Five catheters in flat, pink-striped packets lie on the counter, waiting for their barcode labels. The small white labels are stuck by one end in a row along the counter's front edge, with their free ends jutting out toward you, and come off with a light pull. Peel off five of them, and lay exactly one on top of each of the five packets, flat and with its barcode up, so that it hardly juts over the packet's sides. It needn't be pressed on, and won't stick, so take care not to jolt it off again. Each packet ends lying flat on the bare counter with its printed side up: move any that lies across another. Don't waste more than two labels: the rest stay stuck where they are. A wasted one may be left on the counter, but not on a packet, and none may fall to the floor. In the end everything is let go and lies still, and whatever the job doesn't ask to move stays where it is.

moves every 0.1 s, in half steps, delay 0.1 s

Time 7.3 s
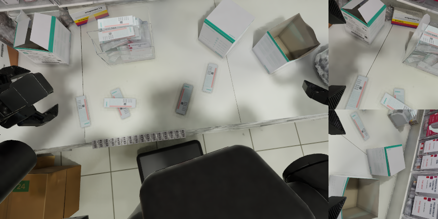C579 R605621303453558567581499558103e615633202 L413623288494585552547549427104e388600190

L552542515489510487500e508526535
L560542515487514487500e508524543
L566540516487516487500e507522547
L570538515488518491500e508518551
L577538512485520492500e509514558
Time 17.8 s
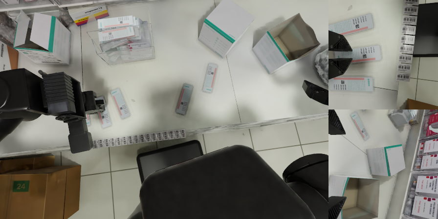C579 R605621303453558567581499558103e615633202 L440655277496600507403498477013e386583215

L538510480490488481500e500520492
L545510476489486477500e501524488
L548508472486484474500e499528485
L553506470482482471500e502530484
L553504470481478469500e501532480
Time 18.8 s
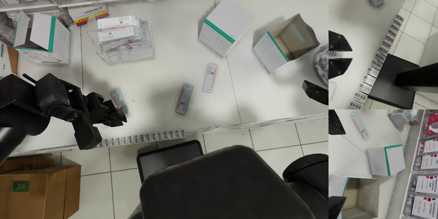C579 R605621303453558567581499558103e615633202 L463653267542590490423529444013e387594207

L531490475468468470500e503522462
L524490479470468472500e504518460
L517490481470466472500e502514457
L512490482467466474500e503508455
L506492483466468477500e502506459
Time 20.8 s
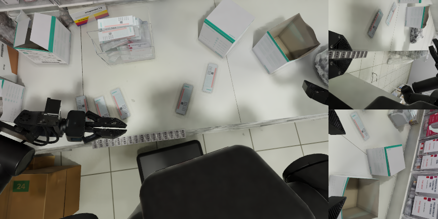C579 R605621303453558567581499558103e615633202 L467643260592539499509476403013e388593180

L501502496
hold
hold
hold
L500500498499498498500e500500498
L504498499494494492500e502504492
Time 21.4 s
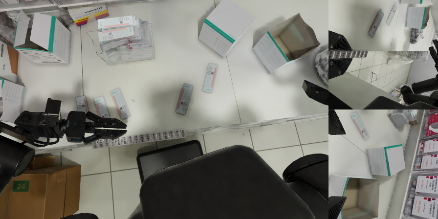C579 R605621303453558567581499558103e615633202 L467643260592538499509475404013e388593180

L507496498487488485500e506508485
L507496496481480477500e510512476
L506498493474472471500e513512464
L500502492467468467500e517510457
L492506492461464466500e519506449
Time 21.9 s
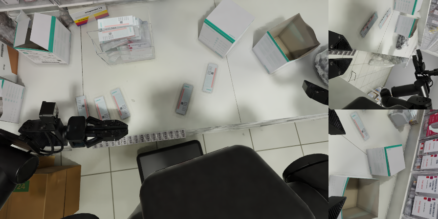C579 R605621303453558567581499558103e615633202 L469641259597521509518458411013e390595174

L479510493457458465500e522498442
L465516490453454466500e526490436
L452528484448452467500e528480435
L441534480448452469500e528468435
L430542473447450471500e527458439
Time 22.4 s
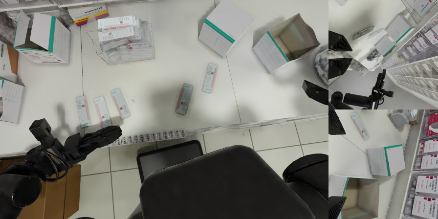C579 R605621303453558567581499558103e615633202 L461643259590501543527422444013e395593161

L422546465448450475500e528448443
L419552454447454479500e527440449
L418550447451456482500e524436459
L421546444456460485500e523434466
L425542443459464490500e520436476
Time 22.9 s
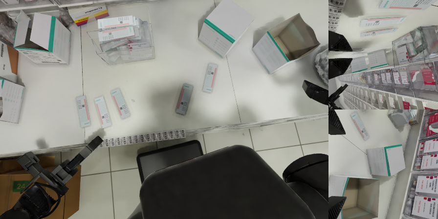C579 R605621303453558567581499558103e615633202 L442652251566509574521403493013e402580149

L435534447465470493500e516442483
L446526452471476493500e513450489
L460520462479482495500e510464494
L475514475486490499500e507476498
L489506487494496501500e502488499
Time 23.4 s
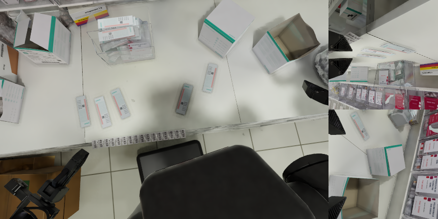C579 R605621303453558567581499558103e615633202 L429659241550524583513403521013e405569145

L495502497
hold
hold
hold
L498512501500500502519
L500524502500500500519
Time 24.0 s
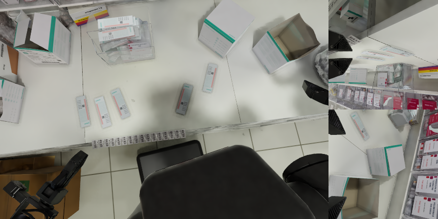C579 R605621303453558567581499558103e615633202 L428659240549526583513403522015e405568145

L503530503500502500515
L504530507500502500506
L502530507
L502528507
L507522512
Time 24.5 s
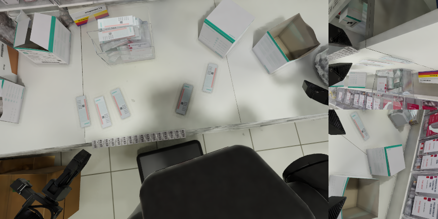C579 R605621303453558567581499558103e615633202 L428666240549526583514404523031e402572148

L512516519
L515508524
L518504527
L512500517
L506498508502500500469
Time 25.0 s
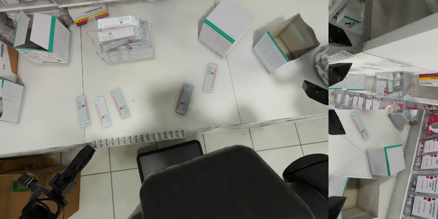C579 R605621303453558567581499558103e615633202 L430669245549527583514404523031e399576151

L501500502500500500469
L502500500500500500478
hold
hold
hold
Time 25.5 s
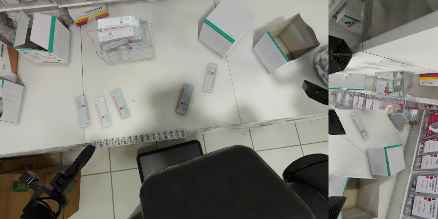C579 R605621303453558567581499558103e615633202 L431669245549526583514404523000e399575151

hold
L500482502493496502500
L498464501488494507500
L487450528483490510500
L475452552477486511500
L476446566477488511500
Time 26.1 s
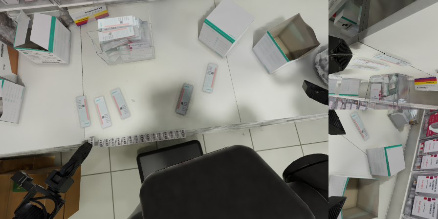C579 R605621303453558567581499558103e615633202 L429665248544536582517407532000e404570146

L476444566478488513500
L488464540488494507500
L499484514
hold
hold
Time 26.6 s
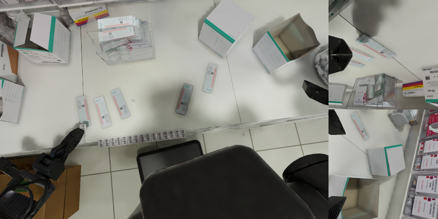C579 R605621303453558567581499558103e615633202 L425655260534550580520413546000e406566144

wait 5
L500500502e503504497
L492502506500498502500e504518493
L482504516499496504500e508536485
L476504523499494504500e511554482
L473502535501494502500e512570482
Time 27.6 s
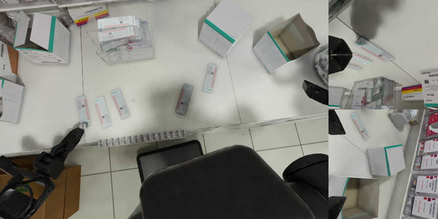C579 R605621303453558567581499558103e615633202 L423657260533553578520415549000e407570143

L476500541502494500500e513584489
L478496548502494500500e512592495
L483490553e512594503
L489486555504500499500e507592514
L494486552e505584520
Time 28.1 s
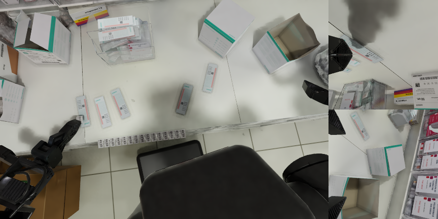C579 R605621303453558567581499558103e615633202 L419660269530555578519417552000e409589142

L497484549504502501500e503570523
L501486539e501556521
L499486529e501536515
L499492512e501516506
L499496504
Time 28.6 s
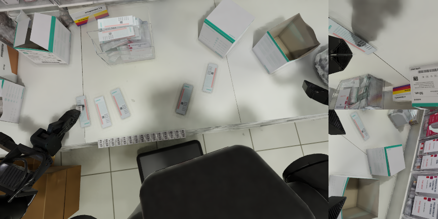C579 R605621303453558567581499558103e615633202 L418658277531555578521416551000e410602146

hold
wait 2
L500512500
L500524500
L500530500
L500530502498502500500
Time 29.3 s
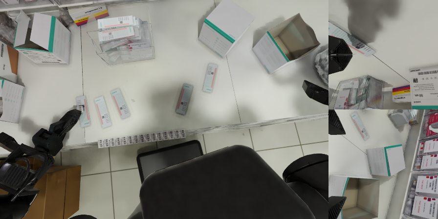C579 R605621303453558567581499558103e615633202 L418660277531554578520416550000e410603146

L501520502
L502512500
L502504500500500500514
L500502502500500500511
L500500502500500500510
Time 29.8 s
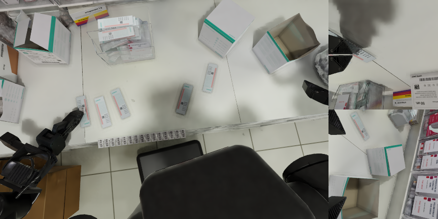C579 R605621303453558567581499558103e615633202 L418664277532555578520416551005e409604147

hold
hold
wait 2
L495500488
L491500477
L486502472
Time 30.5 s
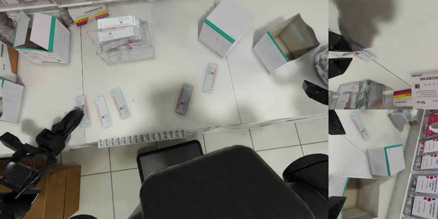C579 R605621303453558567581499558103e615633202 L419664277532554578520416551011e409604147

L487490470
L485476468
L509456445514506495500
L533444424526514488500
L518472443514506491500
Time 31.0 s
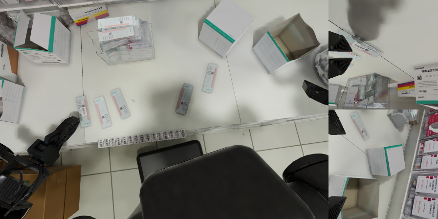C579 R605621303453558567581499558103e615633202 L420656267538547580520412543011e415601141

L495498478
L497500497
hold
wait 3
L502500490504502501500e510504494
L511502470512504501500e534516486
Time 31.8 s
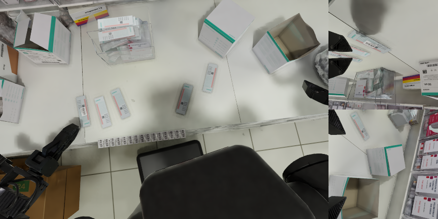C579 R605621303453558567581499558103e615633202 L421654262540543581518410539011e421601137

L522508442518508500500e563532476
L536516420520508495500e585542473
L543522414517506488500e592546479
L545524423512504484500e583540487
L531516450507502487500e557528495
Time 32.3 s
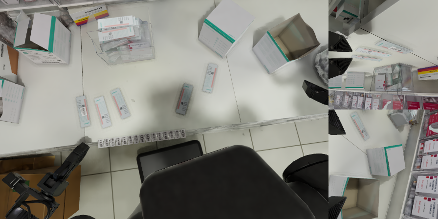C579 R605621303453558567581499558103e615633202 L431658245548530582517405524011e435607132

L511506482503498495500e525514500
hold
hold
hold
hold
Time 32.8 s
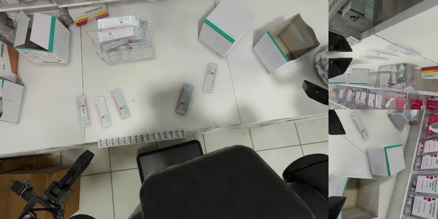C579 R605621303453558567581499558103e615633202 L433659240549526583513403522011e442611132

L501512502500500500520
L503522505500502500520
L504526507500500498515
L504528507502500499506e488504505
L502528507e488504505
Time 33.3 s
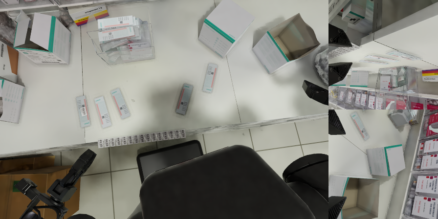C579 R605621303453558567581499558103e615633202 L433664241549526583513403522030e442613133

L506526501
L508518510
L512514519
L515508524
L516504527
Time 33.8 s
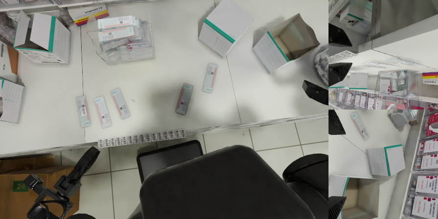C579 R605621303453558567581499558103e615633202 L435669243549526583513403522031e441614134

L510498517
L504498507500502500470
L501500502500500500470
L501498502500500500478
hold
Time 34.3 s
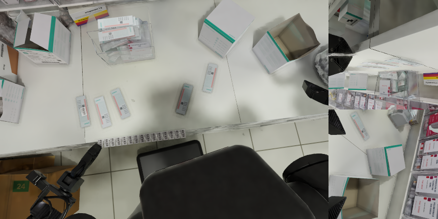C579 R605621303453558567581499558103e615633202 L436669246550526583513403522002e441616135

hold
hold
hold
L500482500495496503500
L500466500488492505500
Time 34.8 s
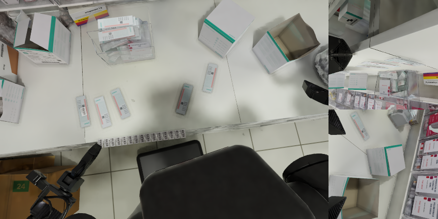C579 R605621303453558567581499558103e615633202 L437668247549527583514404523000e441615134

L500456527482484508500
L504458552475480510500e501460478
L511452566475482510500e491468487
L517454564473484510500
L515468539486492507500
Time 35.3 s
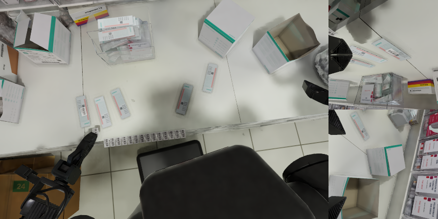C579 R605621303453558567581499558103e615633202 L435658258532547583516412544000e442609131

L515484514
hold
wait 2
L499506520498498501500e489518512
L501514566495496503500e467554541
L511508601495494503500e451580566
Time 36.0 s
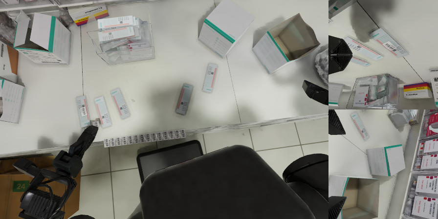C579 R605621303453558567581499558103e615633202 L436657264527552581516415550000e440611132

L517496591497498503500e456568563
L515488547e477534536
L504492515
hold
hold
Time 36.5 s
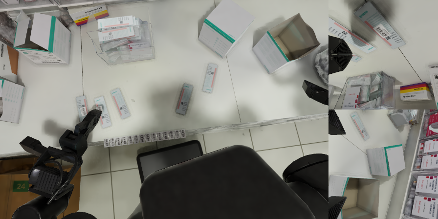C579 R605621303453558567581499558103e615633202 L438657277525554580517416552000e433622142

hold
L502512500
L502524500500498498500
L502530499
L500530498
L500520498
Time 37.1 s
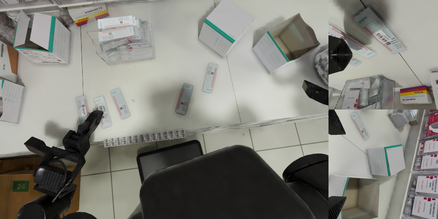C579 R605621303453558567581499558103e615633202 L438661277525554580516416552000e434622142

L500512500
L500504500500500500514
L500502500500500500511
L500500500500500500510
hold
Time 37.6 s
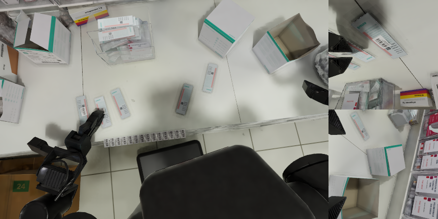C579 R605621303453558567581499558103e615633202 L438664277525554580516416552010e435623142

hold
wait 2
L497500489
L493500478
L491502471
L491488467
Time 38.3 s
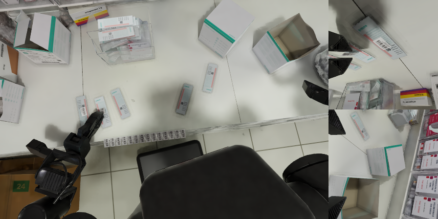C579 R605621303453558567581499558103e615633202 L437664275525554580516416552011e435620140

L490474467
L494456439505514495500
L500444414513528491500
L489478436503518497500
L488502474
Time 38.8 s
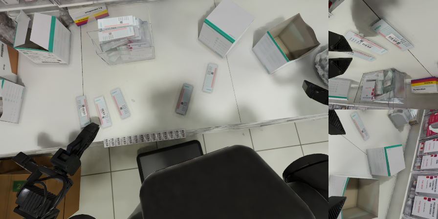C579 R605621303453558567581499558103e615633202 L438654264536547580517412544011e435610133

hold
hold
hold
L502500500501500502500e500500500
L502502500505504503500e495500503
L500504500510510502500e486500507
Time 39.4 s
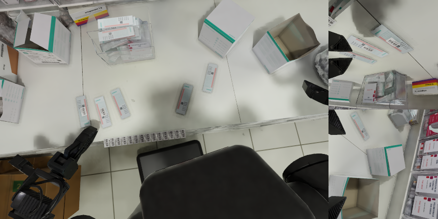C579 R605621303453558567581499558103e615633202 L437654261537548579519412544011e434607133

L501508496514516503500e475500510
L502510492516520504500e470500513
L506512485514524501500e465500516
L505514479515526499500e462498520
L503516470513526497500e462498520
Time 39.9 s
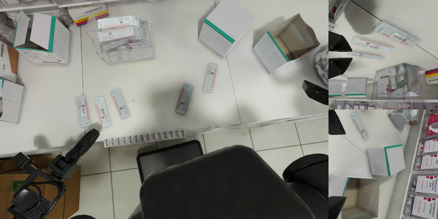C579 R605621303453558567581499558103e615633202 L439656258551538577526408529011e428607135

L504518460508526494500e462496520
L500514457504526491500e462496522
L496512456502524490500e464496522
L491508459500518490500e471496520
L488504464500514490500e475496517
